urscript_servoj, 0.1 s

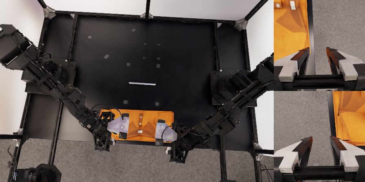R joints 43 7 11 -4 49 54, -306 -115 162, -23 31 -92, 96 -10 -27, 32. L joints -40 5 16 0 44 -41, -288 107 158, -27 -33 -90, -96 2 28, 32. Camera -283 21 928, 26 1 -97, 6 -100 1
servoj([0.7435, 0.1282, 0.1906, -0.0714, 0.8574, 0.9388]) # right
rq_move(120) # right
servoj([-0.6958, 0.0929, 0.2712, 0.0012, 0.7646, -0.7194]) # left
rq_move(120) # left

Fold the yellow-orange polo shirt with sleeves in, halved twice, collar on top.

servoj([0.7614, 0.1492, 0.2033, -0.1076, 0.8505, 0.9633]) # right
rq_move(115) # right
servoj([-0.7097, 0.1041, 0.2960, 0.0449, 0.7416, -0.7528]) # left
rq_move(115) # left
